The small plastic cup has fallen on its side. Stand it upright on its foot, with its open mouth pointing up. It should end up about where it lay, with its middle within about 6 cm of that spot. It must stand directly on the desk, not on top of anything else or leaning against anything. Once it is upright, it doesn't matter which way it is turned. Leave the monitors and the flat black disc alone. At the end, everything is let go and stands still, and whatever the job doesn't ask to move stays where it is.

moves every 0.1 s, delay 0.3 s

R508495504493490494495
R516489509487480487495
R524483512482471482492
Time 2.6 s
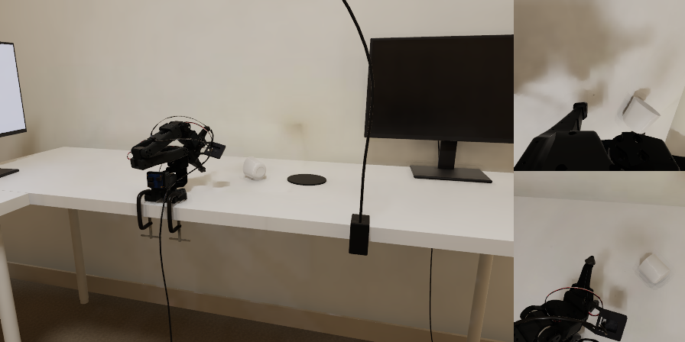C515 R462569531536582545468556423117

R529482514478464480495
R530482514478461480493
R530483514478460481495
R530485514478459483492
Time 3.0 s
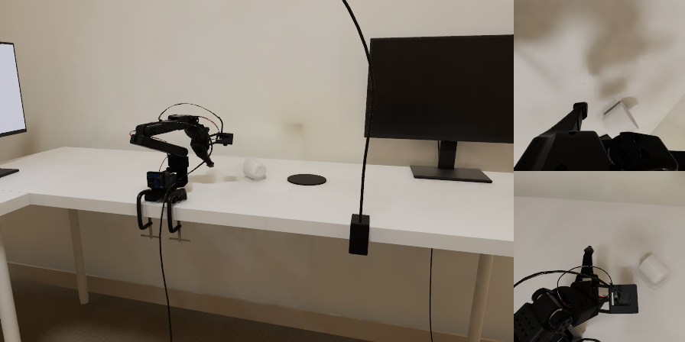C515 R468566535535586538508537408110

R530487513479459484494
R530490513479458485492
R531491513479457486495
R533496515480457487492
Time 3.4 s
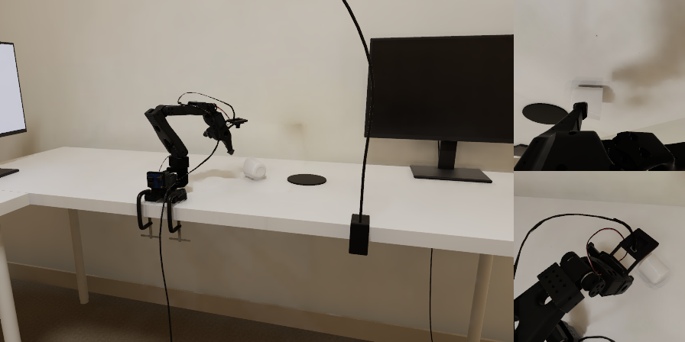C515 R480560541535588532570498428102

R536499516481457487495
R531502514485466490492
R526503511491476492495
R515501506496488495500
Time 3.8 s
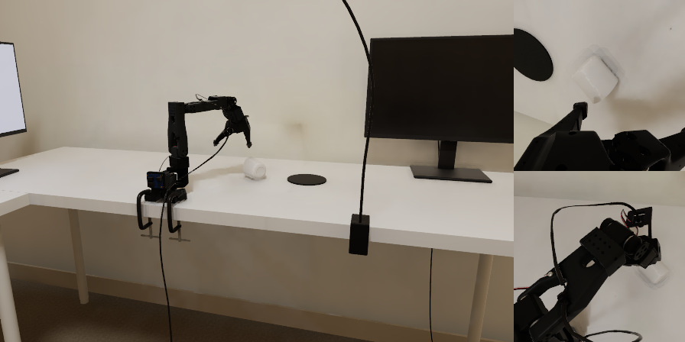C515 R492559548532591526595468493093

R506498501500498498500
R503497499
R503499499
R503498499
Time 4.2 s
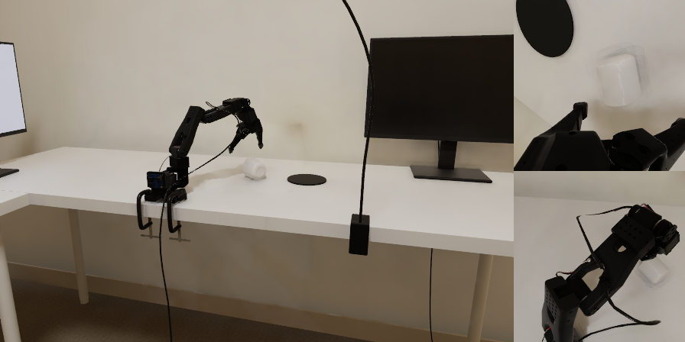C515 R499561552532592525589462525087

R503498499
R502499499
hold
hold
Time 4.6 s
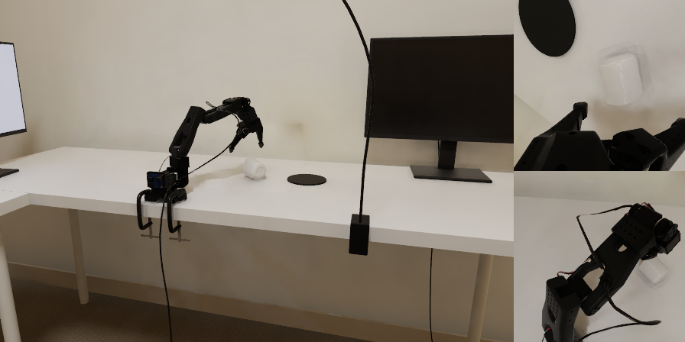C515 R499560552532591525589462525087

hold
hold
hold
R502507500
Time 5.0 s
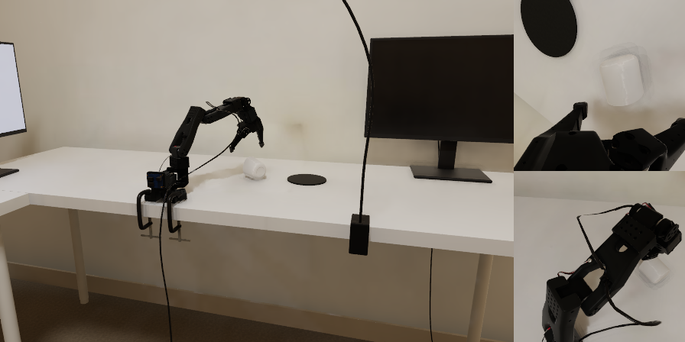C515 R500560552533591525589462525087

R504514501499500501500
R505520501498500502500
R506522502499500502500
R504513501
R503511501499500501500
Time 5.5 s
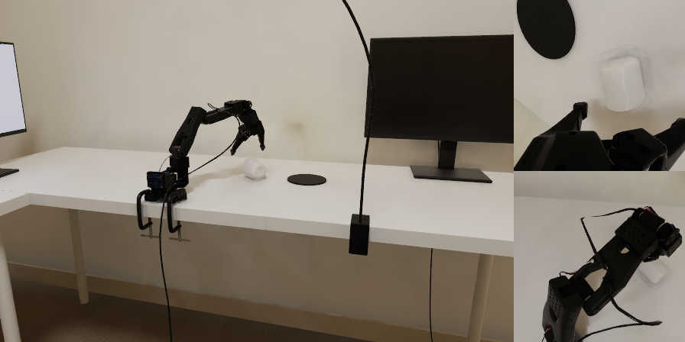C515 R501564552532592524589463525087

R504513502499500501500
R504514502
R503506502
R502506501500501500500
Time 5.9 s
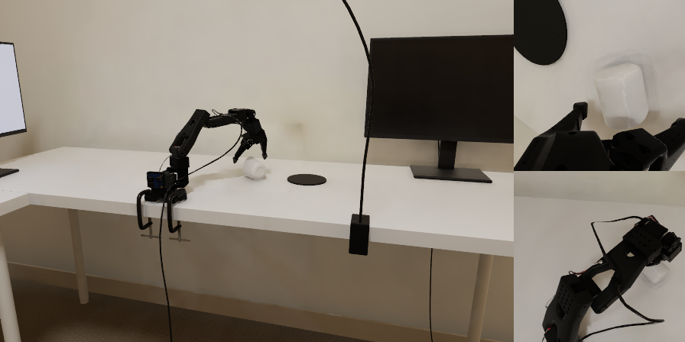C515 R502571552529593522590466526087

R503507501
R503506501500501501500
R499503501500500500483
R495502499499499501483
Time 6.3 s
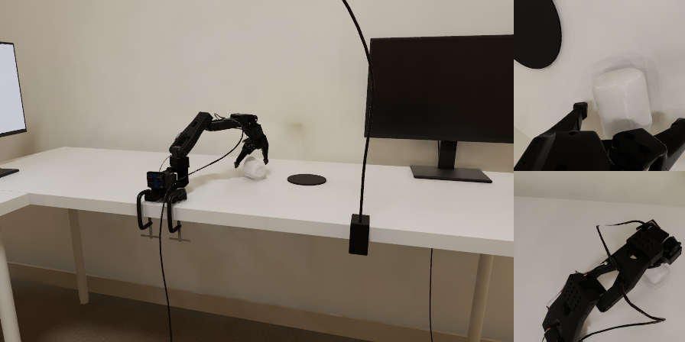C515 R503574553528594521591467526087

R493503498499499502488
R496499501500499500466
R498499502500500500468
R499498503501500499478
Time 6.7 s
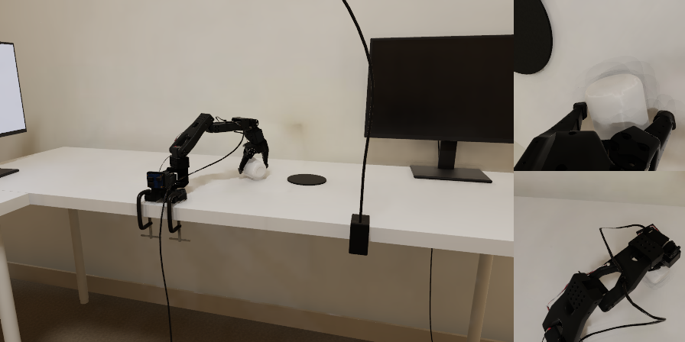C515 R503577552526595519592470526071

R499499502501499499480
R499499502500499500480
R499499503500500500480
hold
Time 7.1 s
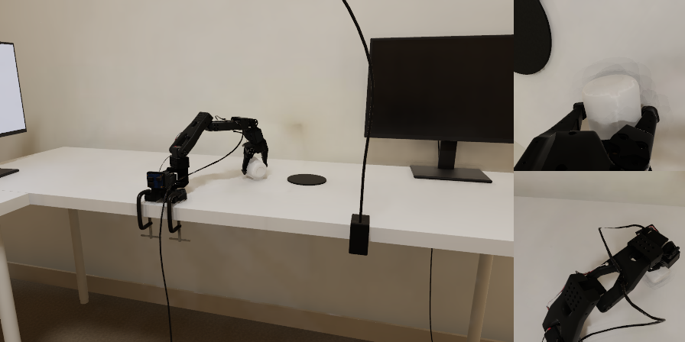C515 R502577552526595519592470526059

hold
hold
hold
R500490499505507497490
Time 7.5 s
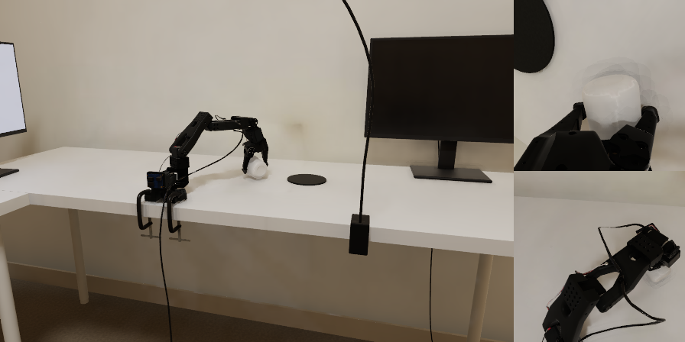C515 R503576552527594520591468526059

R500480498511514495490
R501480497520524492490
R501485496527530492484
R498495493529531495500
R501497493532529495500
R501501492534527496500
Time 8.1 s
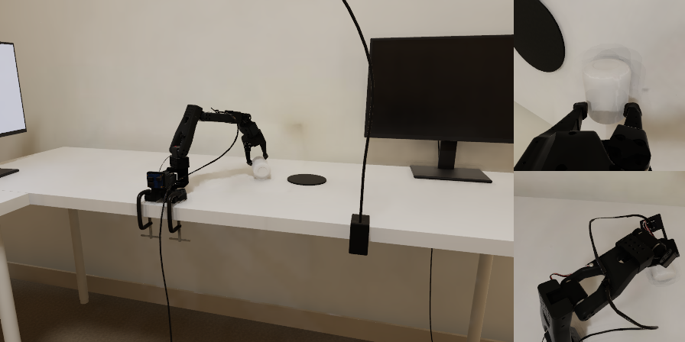C515 R503569553542585532591458494040

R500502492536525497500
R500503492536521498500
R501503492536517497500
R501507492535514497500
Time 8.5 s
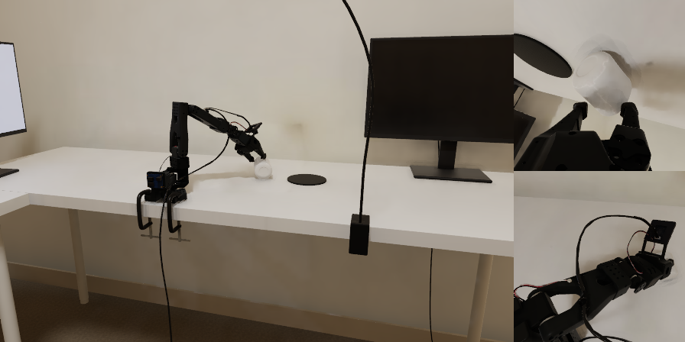C515 R503568551563561547574471439038

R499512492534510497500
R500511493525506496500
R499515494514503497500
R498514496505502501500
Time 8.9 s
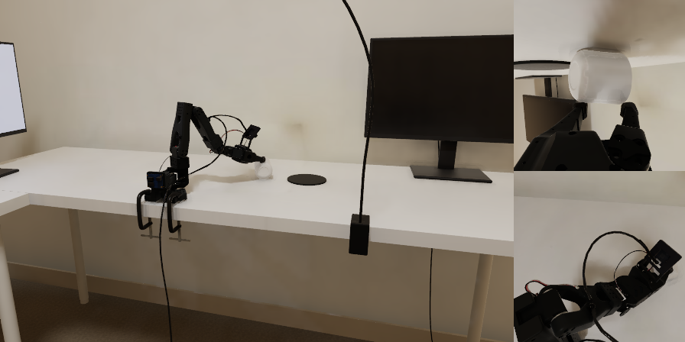C515 R504566550578525557556511418038

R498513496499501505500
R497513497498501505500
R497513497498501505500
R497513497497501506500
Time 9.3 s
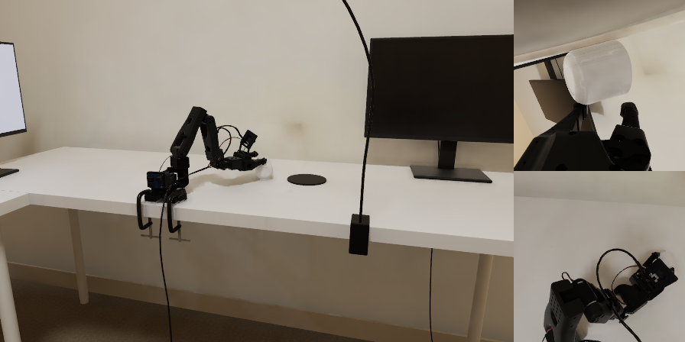C515 R505566549582504557555525420038

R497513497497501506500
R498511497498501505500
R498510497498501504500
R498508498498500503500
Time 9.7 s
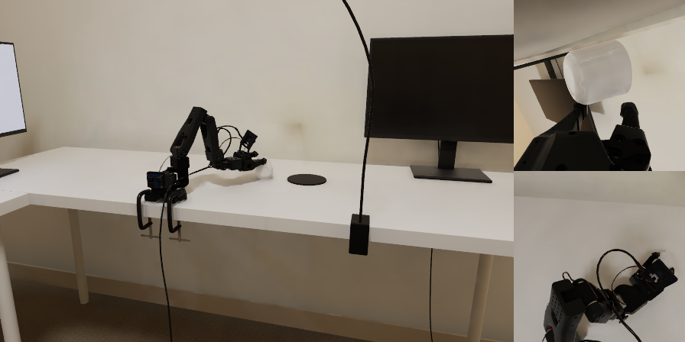C515 R505566549582504557555525420038

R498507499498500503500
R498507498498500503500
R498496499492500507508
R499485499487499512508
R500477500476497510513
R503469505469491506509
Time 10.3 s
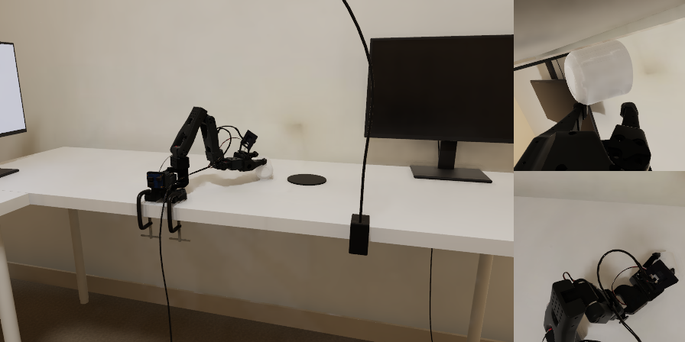C515 R505566548582508557553525419039

R509461509469486500514
R512461511469481496510
R511469510468476496514
R511473510469471496509
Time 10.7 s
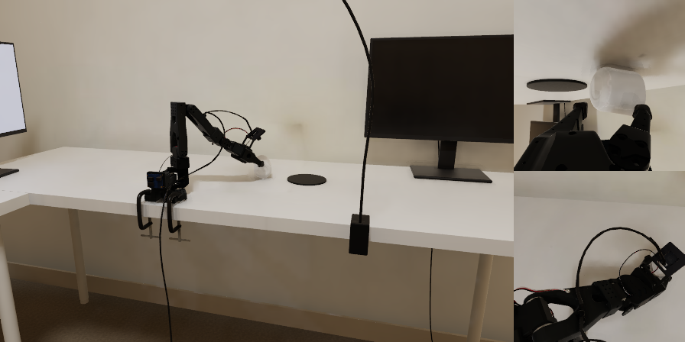C515 R503569546569557546555500417054

R509480509471468496514
R509482510473463495510
R508484509480468494514
R507485509486472494509
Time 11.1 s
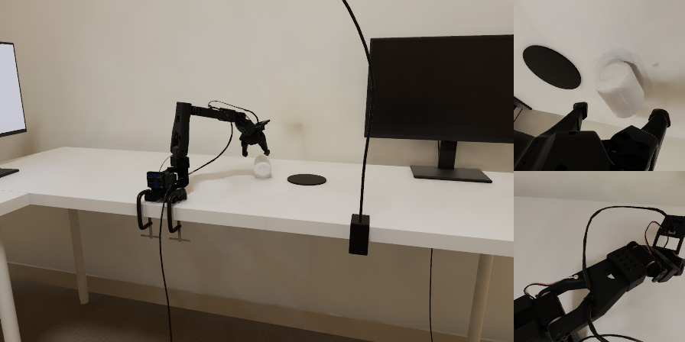C515 R505564548549581532582469453070

R506482508496485492506
R505480507503494491500
R504481507504497492500
R504481507505498492500
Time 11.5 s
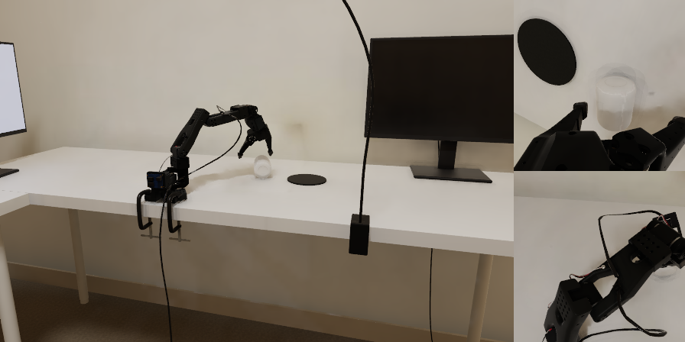C515 R506565548535591522594465498085

R504482507505498492500
R504482507505498492500
R503487504503498494500
R502491503502499496500
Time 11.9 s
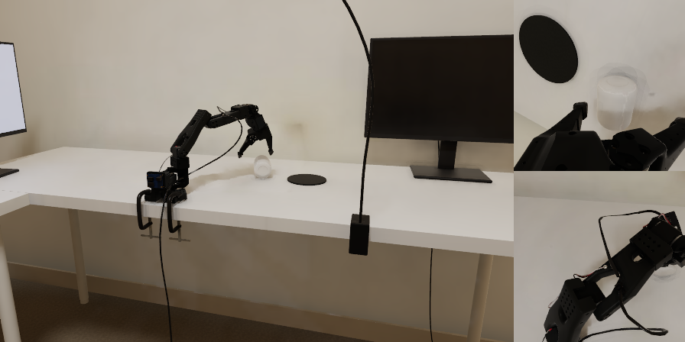C515 R507565548535591522593464500086

R501494502502500497500
R501496502
hold
hold
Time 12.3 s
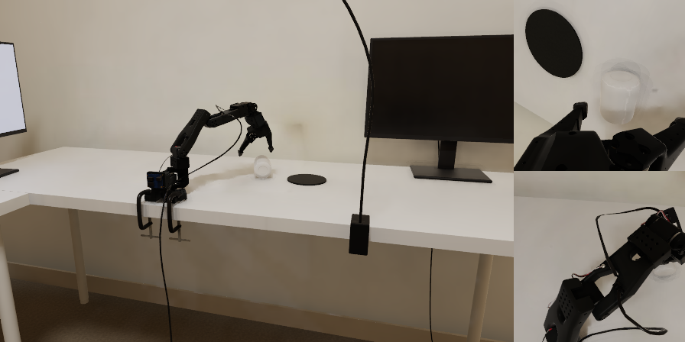C515 R507562550538589525592460501086

hold
R499505505502502501500
R499510510504504501500
R502517510503503501500
R506522506
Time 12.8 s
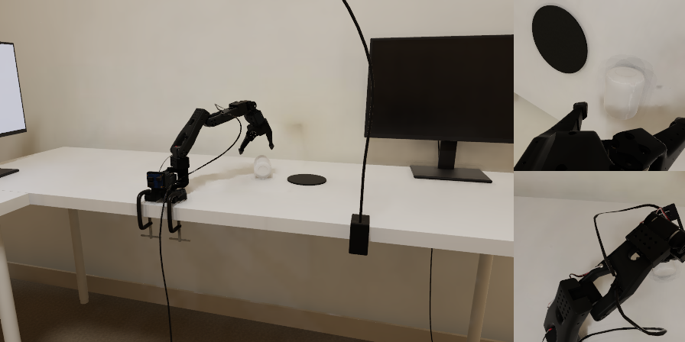C515 R508561550541587527591458500086

R504516503
R503513503
R505513504
R504515503
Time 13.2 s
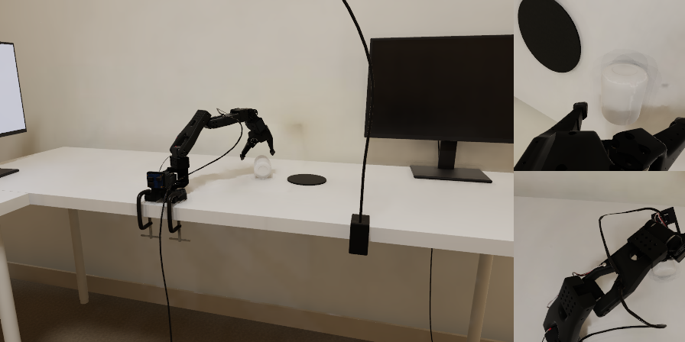C515 R508567553540587528591459497086

R503508503
R503507503
R503507502
R503507502
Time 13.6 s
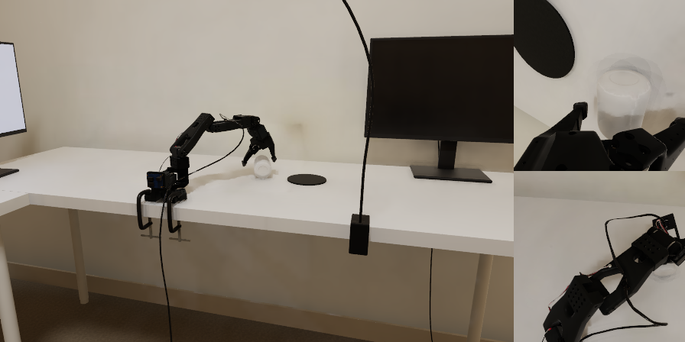C515 R510572555540587528591459497086

R499505502500501501477
R495504501499501503477
R494504500499501503484
R496503499500501502471
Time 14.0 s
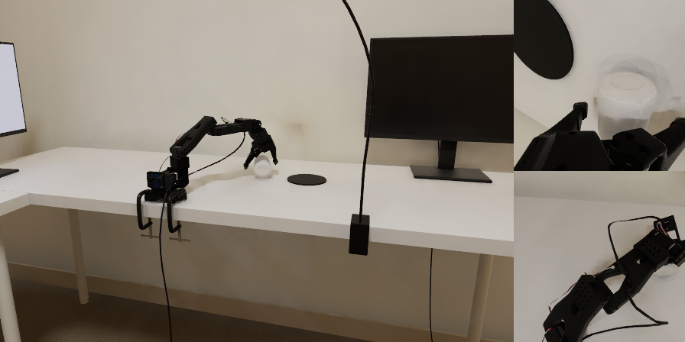C515 R511575556540587529591459496083

R498502499500500501474
R501498501501500499481
R500499501500500500482
R500499501500500500482
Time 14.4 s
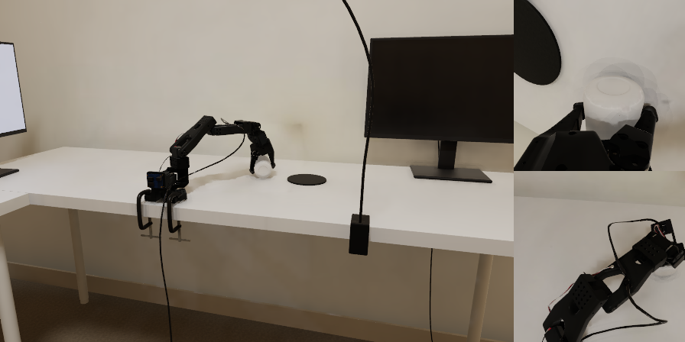C515 R509577555537589527593463497058

hold
hold
hold
hold
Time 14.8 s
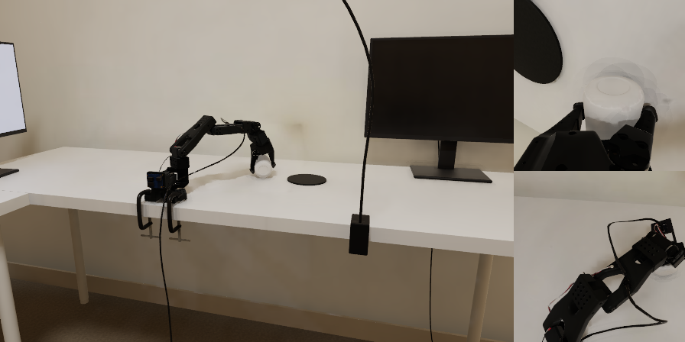C515 R509577555537589527593462497057

hold
hold
hold
R500489499505505497490
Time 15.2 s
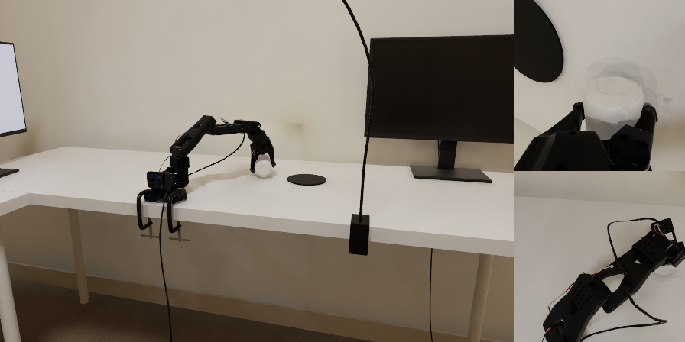C515 R509577556538589528592462497057

R499479498511509494490
R497480496518513491490
R496487494524517490490
R494494492526517491490
R495497491527515491490
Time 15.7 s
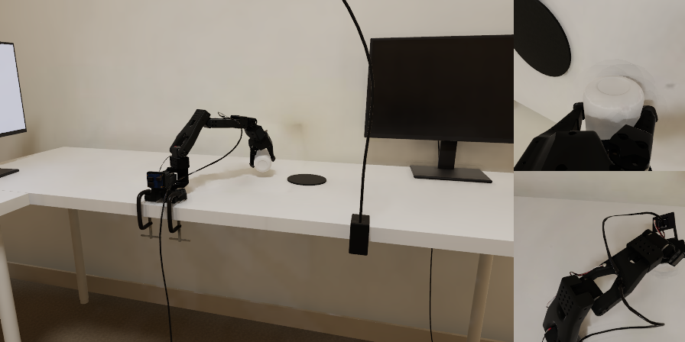C515 R509571556546582534589457483057

R496500491528514491490
R496501491529512492490
R496501492529510492490
R496502491530508491490
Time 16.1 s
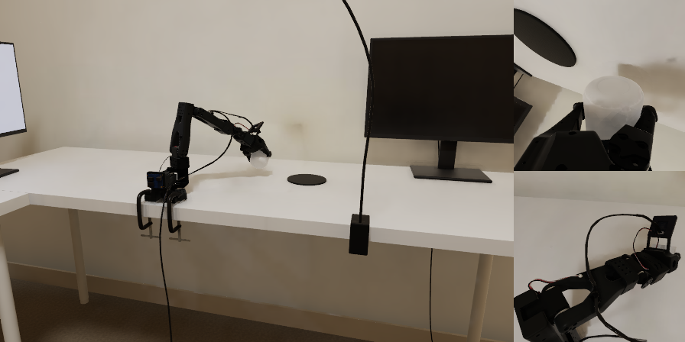C515 R507567555566556550574461446057

R496506491527506491490
R496509490526504492490
R498507491520503492490
R499507492512502493490
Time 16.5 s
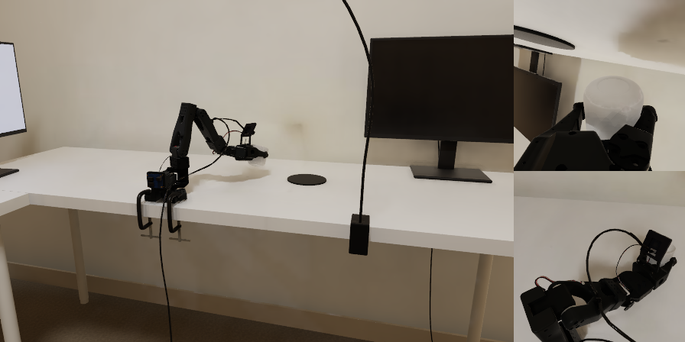C515 R505565553578519560562483424057

R502501494507502495490
R502501495
R503499496
R503499496
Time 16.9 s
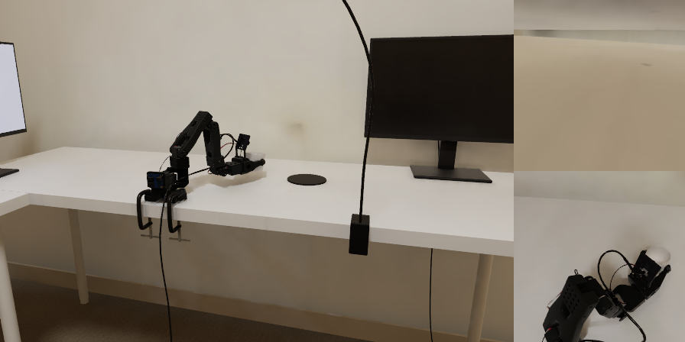C515 R503568552580497561561498420057

R502500496
R502500496
R501500497
R501500498
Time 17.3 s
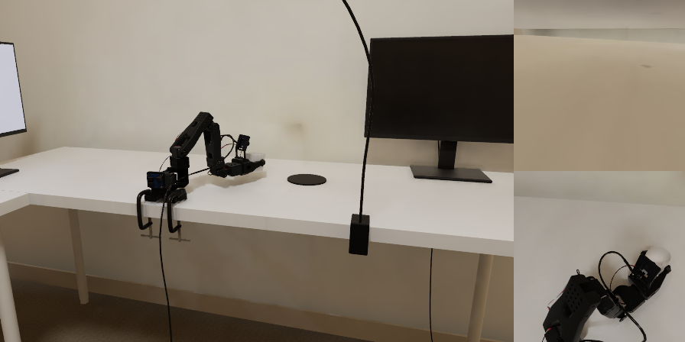C515 R503568551580496560560498420057

hold
hold
hold
R500504500
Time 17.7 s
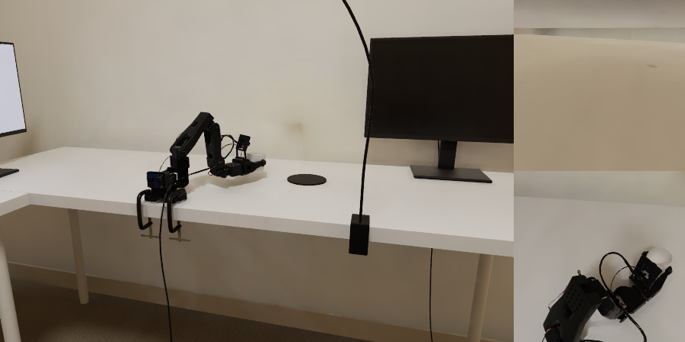C515 R504568551580495559559499420057

R500507500
R501507500
R501504500
R501505500
R500506500499500500490
R500505500
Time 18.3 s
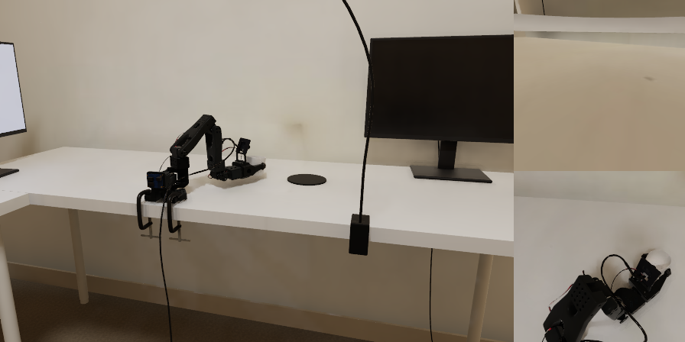C515 R504571550580496559559499419057

hold
hold
hold
hold
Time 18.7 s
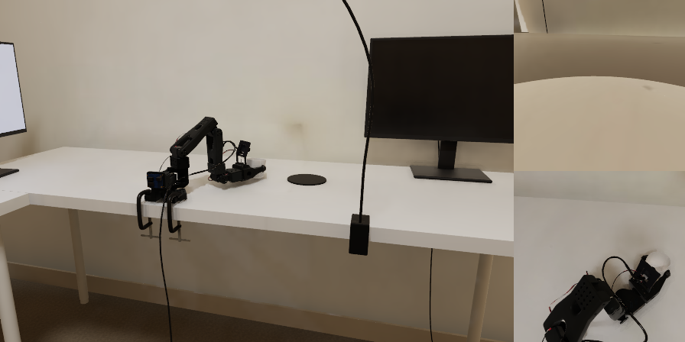C515 R504573550580496559559499419057

R500501500500500500514
R500501500500500500512
R502498497500501500527
R504494495500503499520
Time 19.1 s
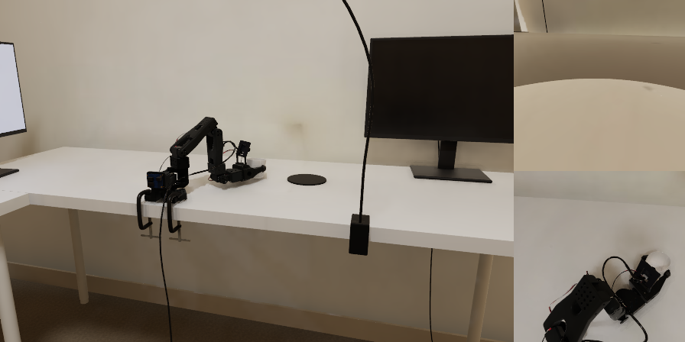C515 R504573550580496559559499419058

R498488492498502503512
R492480492496501506500
R487480490494501510500
R483480488493501512500
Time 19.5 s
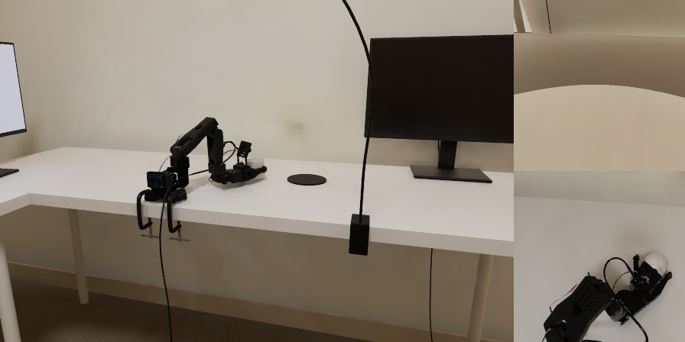C515 R505572549582496558558499418084

R481481487492501512500
R481482487493501512500
R484486489494501509500
R487489491496501507500
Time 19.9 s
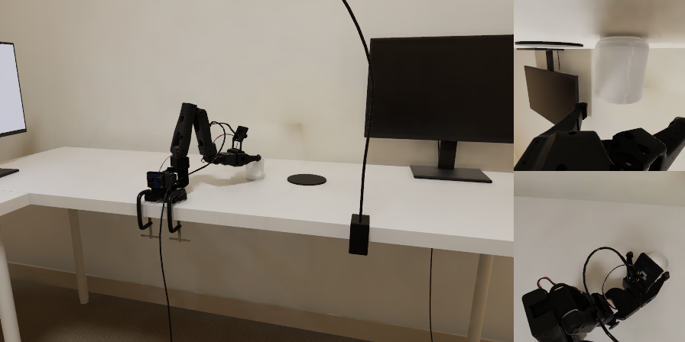C515 R500563544582513556557499418085

R493495495498501504500
R498498498
hold
hold
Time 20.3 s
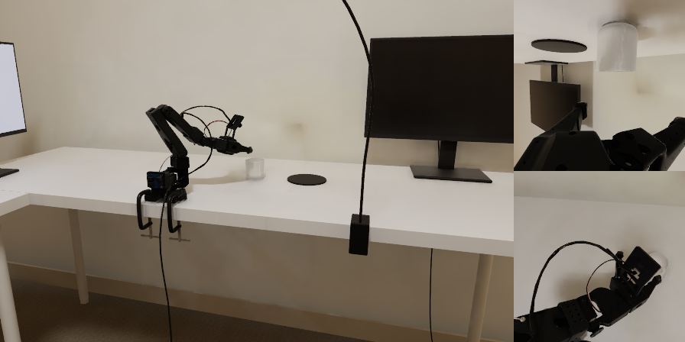C515 R494557540580527554556499417085

hold
hold
hold
hold
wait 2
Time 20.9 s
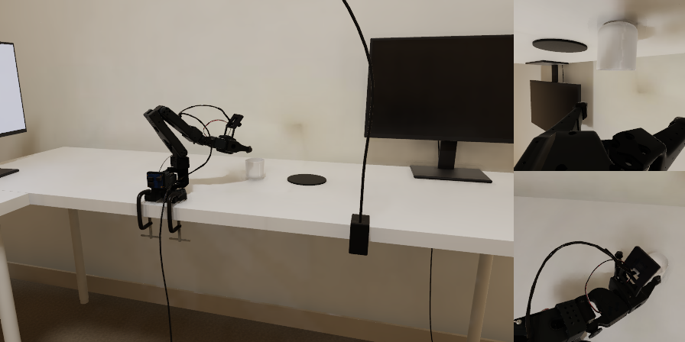C515 R494557540580528553556499417085

hold
hold
hold
hold
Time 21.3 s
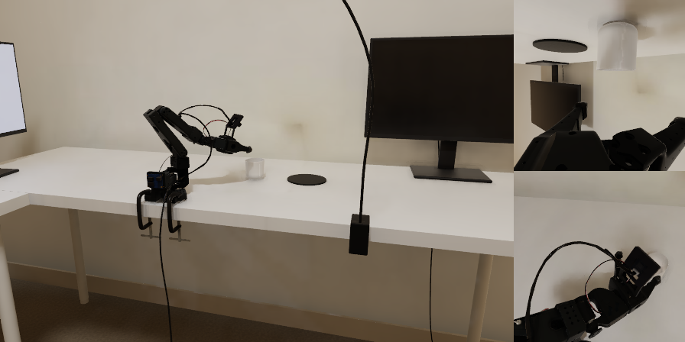C515 R494557540580528553556499417085

hold
hold
hold
hold
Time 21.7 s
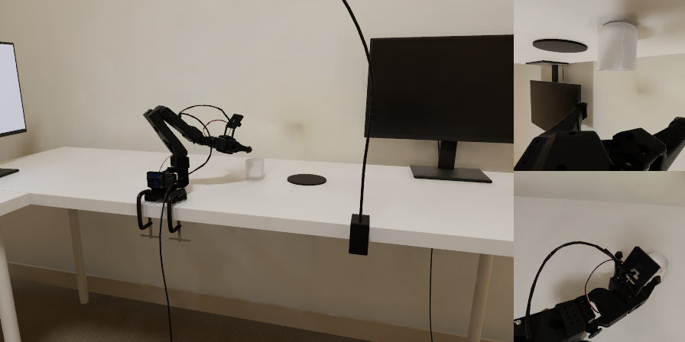C515 R494557540580528553556499417085

done
